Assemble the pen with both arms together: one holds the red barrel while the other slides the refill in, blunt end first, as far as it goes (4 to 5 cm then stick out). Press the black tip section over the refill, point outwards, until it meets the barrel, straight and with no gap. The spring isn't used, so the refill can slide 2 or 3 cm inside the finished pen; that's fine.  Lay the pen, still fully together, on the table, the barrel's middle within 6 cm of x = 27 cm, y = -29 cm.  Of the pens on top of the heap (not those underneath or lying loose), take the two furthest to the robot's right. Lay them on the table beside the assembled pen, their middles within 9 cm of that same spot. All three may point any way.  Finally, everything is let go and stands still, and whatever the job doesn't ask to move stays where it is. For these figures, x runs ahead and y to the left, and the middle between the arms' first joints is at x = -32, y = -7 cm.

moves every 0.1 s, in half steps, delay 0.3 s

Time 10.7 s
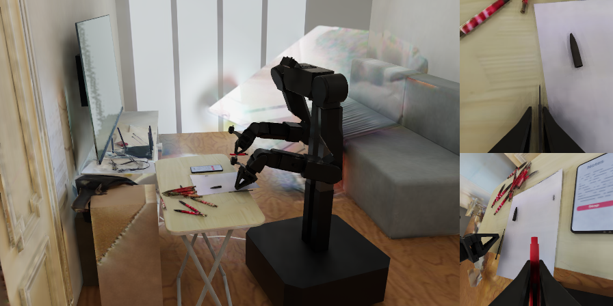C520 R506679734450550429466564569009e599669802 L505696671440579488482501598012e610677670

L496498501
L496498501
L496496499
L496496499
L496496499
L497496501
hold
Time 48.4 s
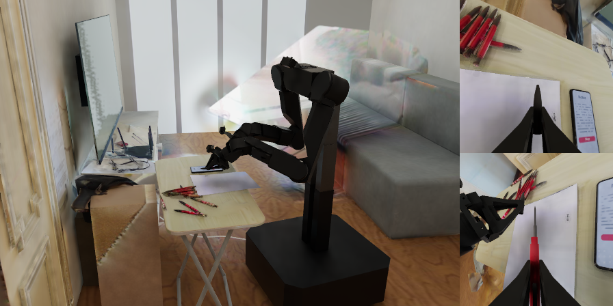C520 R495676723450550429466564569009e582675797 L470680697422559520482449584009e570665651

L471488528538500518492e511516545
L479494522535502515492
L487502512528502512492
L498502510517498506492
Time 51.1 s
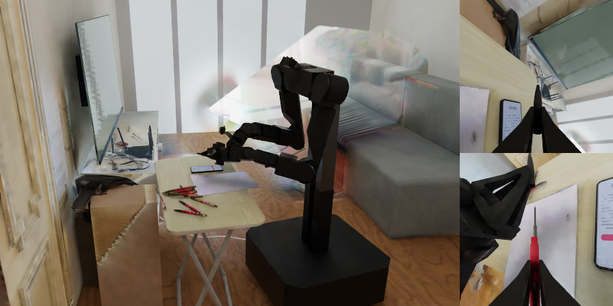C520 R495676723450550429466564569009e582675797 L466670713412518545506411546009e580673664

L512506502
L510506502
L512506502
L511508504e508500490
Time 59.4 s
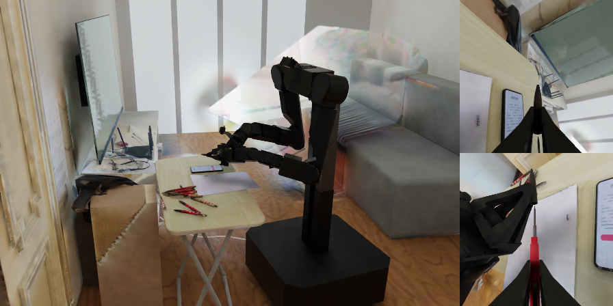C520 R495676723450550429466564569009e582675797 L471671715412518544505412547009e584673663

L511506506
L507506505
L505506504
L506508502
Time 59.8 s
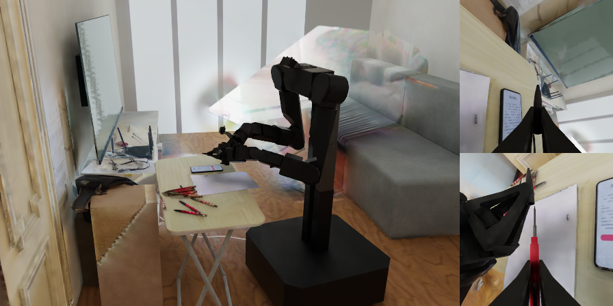C520 R495676723450550429466564569009e582675797 L472671715412518544506412547009e584674663

L506508502
L506506502
L504506501
L504506501
L504506501
L504506501
L504506501
L504506501
L502504501
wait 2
L489500496
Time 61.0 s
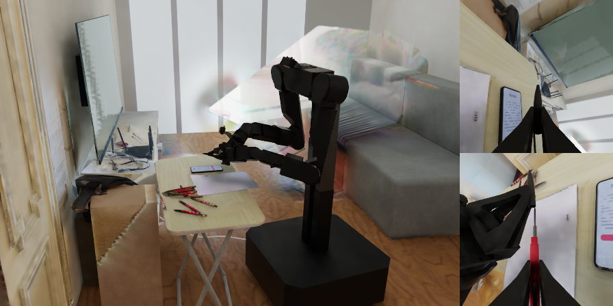C520 R495676723450550429466564569009e582675797 L473671715412518544505412546009e585674663

L479500492
L469496487
L461498484
L462492486
L468494488
L484498492
L497500497
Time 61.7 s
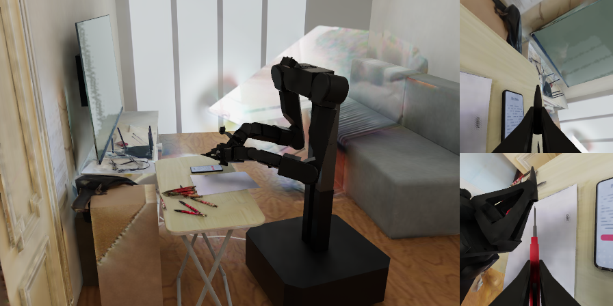C520 R495676723450550429466564569009e582675797 L470671714413519545505412547009e582673663

hold
L502498501
L506498500
L511498504
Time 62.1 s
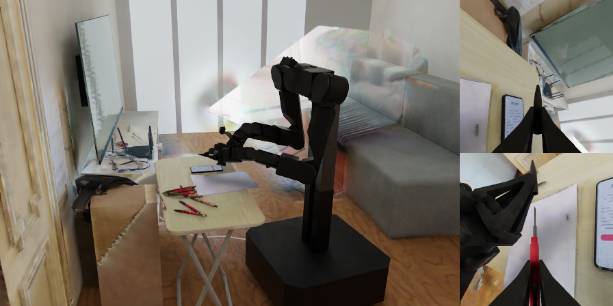C520 R495676723450550429466564569009e582675797 L468671714413519544505412548009e580673663

L514498503
L507500498e505498491
L503498499e500498489
hold
L499498491
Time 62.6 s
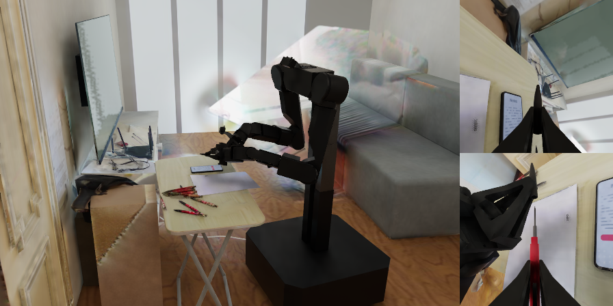C520 R495676723450550429466564569009e582675797 L470671715412518544505412547009e582673663

L497496490
L497496490
L499498491
L499498491
L497498490
L496498492
L498498493
L498498493
L498498493
L496498492
L496498492
L498500493
L500500494
L500500494
L499500496
L499498497
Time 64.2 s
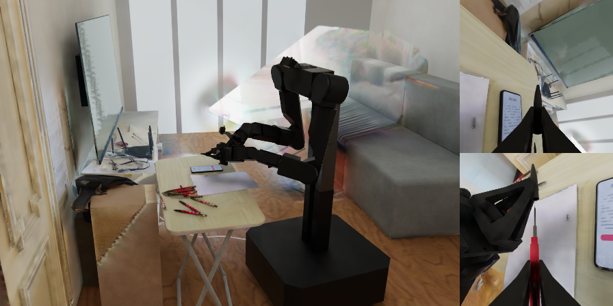C520 R495676723450550429466564569009e582675797 L470671715412519544505412546009e582673663

hold
L499498497
L499498497
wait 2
L504500499
L508502501
L512502502
L513504505
L517508506
L516510508
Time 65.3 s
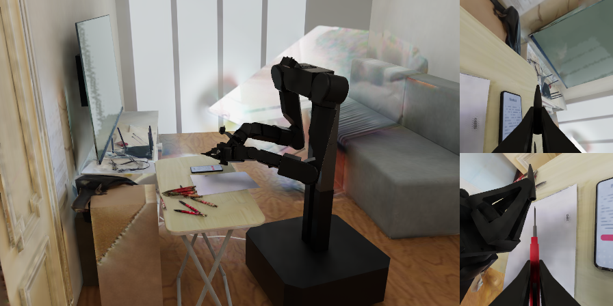C520 R495676723450550429466564569009e582675797 L470670714412518544505412547009e583673662

L511508504
L506506502
L504506501
L504506501
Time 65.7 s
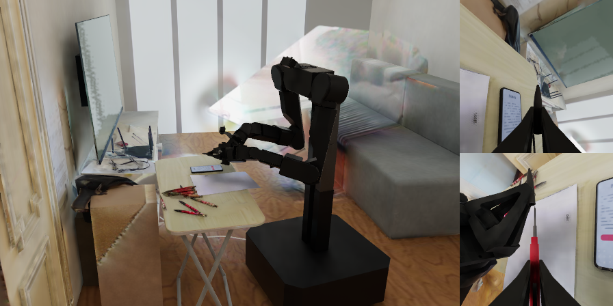C520 R495676723450550429466564569009e582675797 L472671715412518544506411546009e584673662

L504506501
L504506501
L504506501
L502504501
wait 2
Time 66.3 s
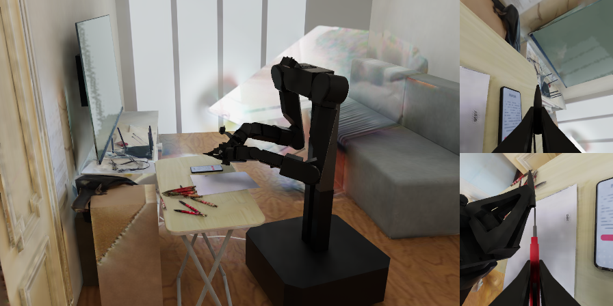C520 R495676723450550429466564569009e582675797 L473671715412518544505411546009e584673662

hold
L491500497
L479498492
L468494488
L461496486
L462490488
L464490487
L481492495
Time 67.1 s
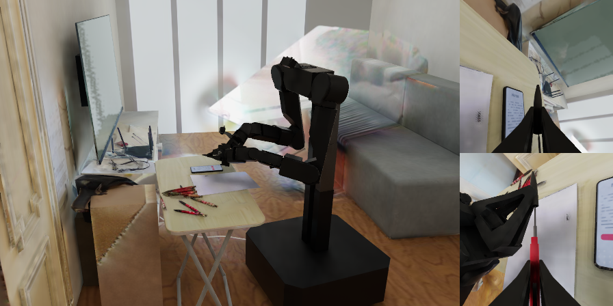C520 R495676723450550429466564569009e582675797 L472672715413519545505412547009e583673662

L493490502
L496488505
L498488506
L502486507
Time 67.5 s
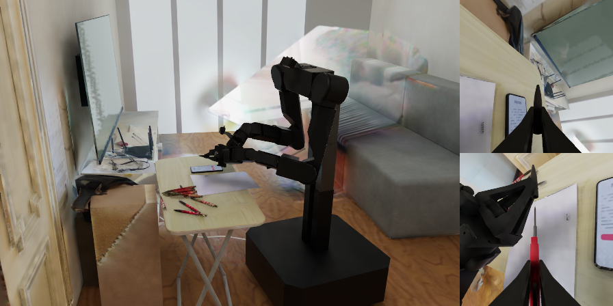C520 R495676723450550429466564569009e582675797 L468673713413520544504412548009e581672661

L507488509
L512492509
L507492505
L501490504
L495488502
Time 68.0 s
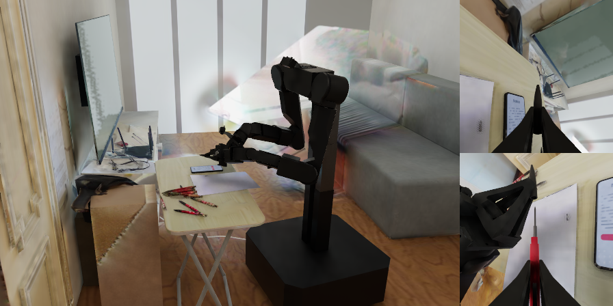C520 R495676723450550429466564569009e582675797 L470672713413519544505412547009e581672661

L495490502
L495490502
L495490502
L495490502
L495490502
L496492501
L496492501
L497494501
L497494501
L499496502
L499498504
L499498504
L499498502
hold
hold
L497496501
L497496501
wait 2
L504500506
L508500507
L511500506
L514504507
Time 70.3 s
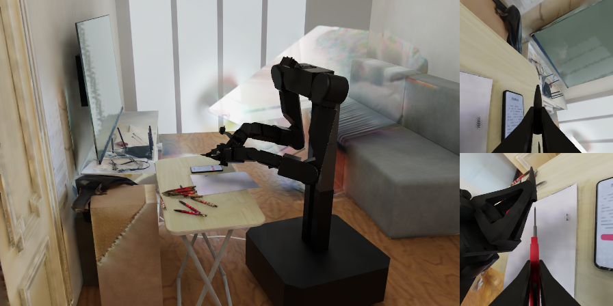C520 R495676723450550429466564569009e582675797 L470672714412519544505412547009e582673661

L516508510
L517510511
L512506507
L509506505
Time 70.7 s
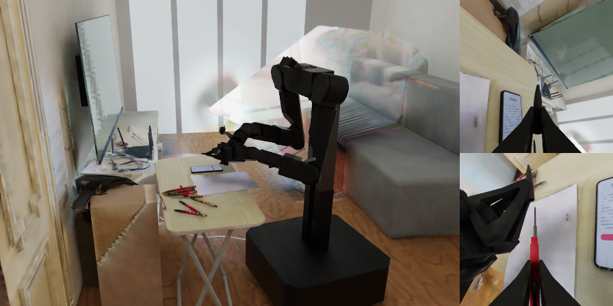C520 R495676723450550429466564569009e582675797 L471671714412518544505412547009e583673662

L506508502
L506508502
L504508501
L506508502
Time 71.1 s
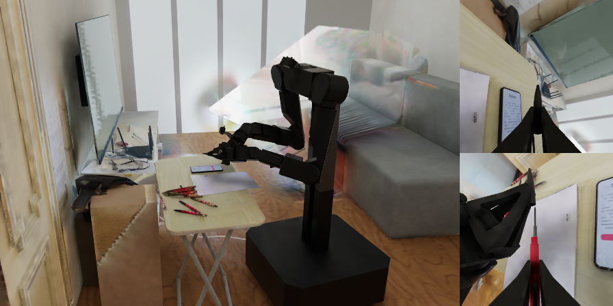C520 R495676723450550429466564569009e582675797 L473671715412518544505412546009e584673662

L504508501
L504508501
L504508501
L504508501
L504508501
L504508501
L504508499
L503506499
L502504501
L502504501
L503504499
L503504499
L503504499
L502504501
L502504501
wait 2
L502504501
hold
L491502497
L479500492
L469496487
L462498482
L461488486
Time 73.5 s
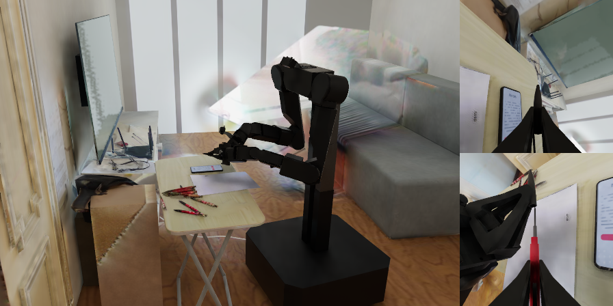C520 R495676723450550429466564569009e582675797 L473671716412518544505412546009e584673662

L464484487
L481488493
L493490495
L495490496
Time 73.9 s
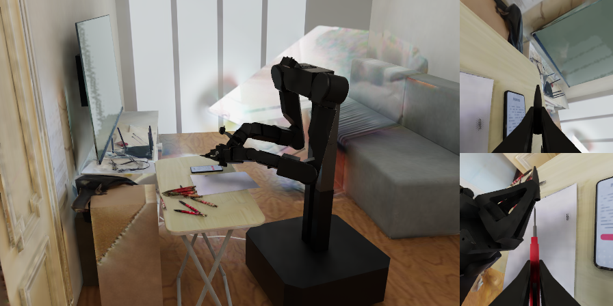C520 R495676723450550429466564569009e582675797 L469673714413520545504412548009e581672661

L499488497
L503488499
L508488503
L512490502
L505492498
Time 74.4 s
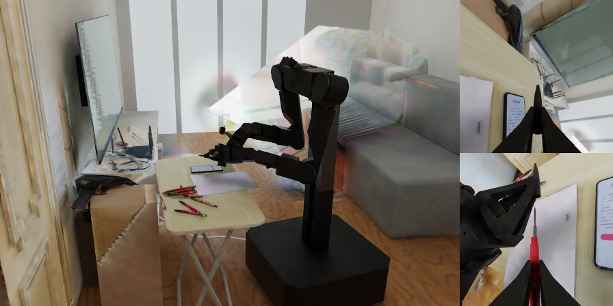C520 R495676723450550429466564569009e582675797 L468673714413520545504412548009e580672662

L499490497
L497488497
L497490497
L497490497
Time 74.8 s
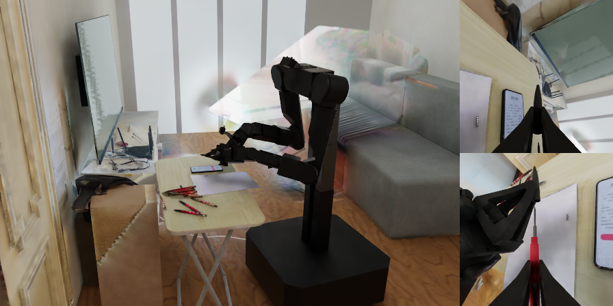C520 R495676723450550429466564569009e582675797 L470672715413519545504412546009e582673662

L497490497
L497490497
L497490497
L497490497
L497490497
L497492497
L497494497
L497494497
L497494497
L497496497
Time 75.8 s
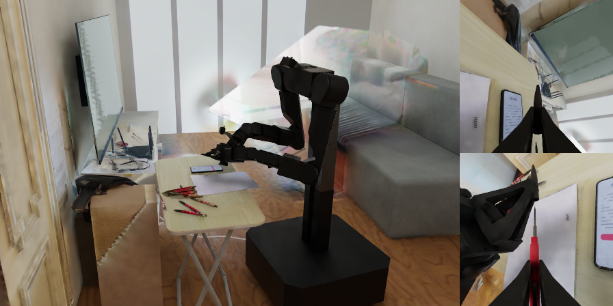C520 R495676723450550429466564569009e582675797 L470671715412518545505412546009e582673662

L497496497
L497496497
L497496497
L497496497
L497496497
L497496497
hold
L504500501
L510502502
L512502502
L515508501
L517514500
L518514498
L513512498
L509510499
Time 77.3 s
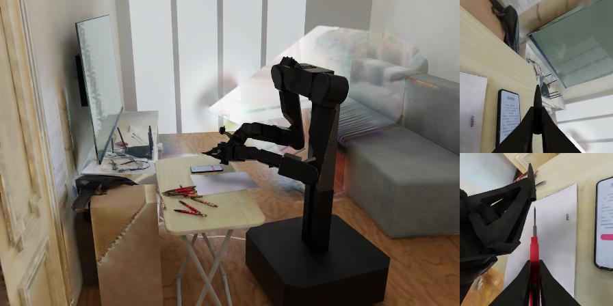C520 R495676723450550429466564569009e582675797 L471670716412517545506411546009e583673662

L506508500
L506508500
L504508499
L504506501
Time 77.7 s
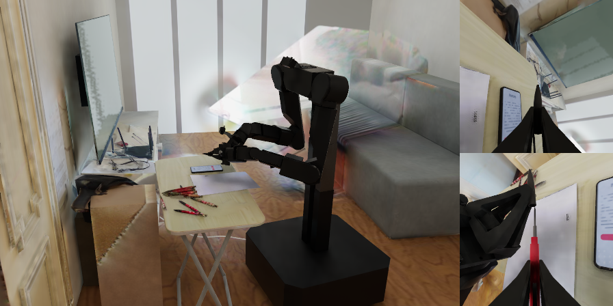C520 R495676723450550429466564569009e582675797 L473671715412518544506411546009e585673662

L502506501
L502504501
L502506501
L502504501
L502506501
L502504501
L502506501
L502504501
L502506501
L502504501
L502506501
L502504501
L502506501
L502504501
L502506501
L502504501
L502506501
L502504501
L502504501
L504504501
L508504503
L509504503
L511506506
L509508505
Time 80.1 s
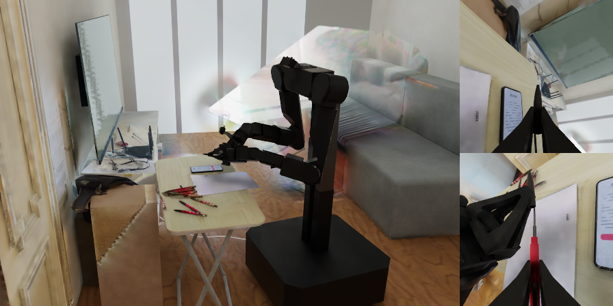C520 R495676723450550429466564569009e582675797 L473671715412517544505412546009e585674662

L509508505
L508508507
L508508507
L508508507
L508510507
L508508507
L508510507
L501508504
L497506503
L491508501
L487506500
L482506498
L480506497
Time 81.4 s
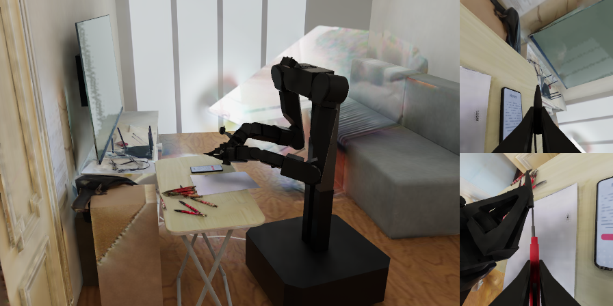C520 R495676723450550429466564569009e582675797 L473671715411517543506412547009e585674662

L482508496
L486502497
L487496495
L487496495
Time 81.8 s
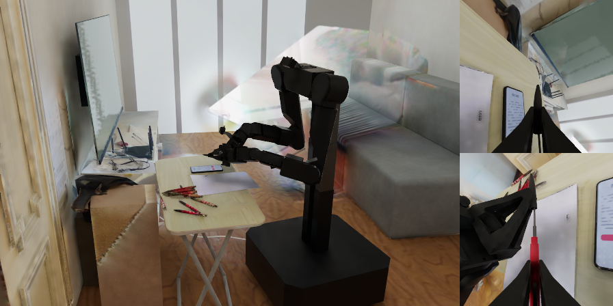C520 R495676723450550429466564569009e582675797 L473673715412519544505412547009e585673662

L487496495
L486494497
L486494497
L491496497
L492498497
L492498499
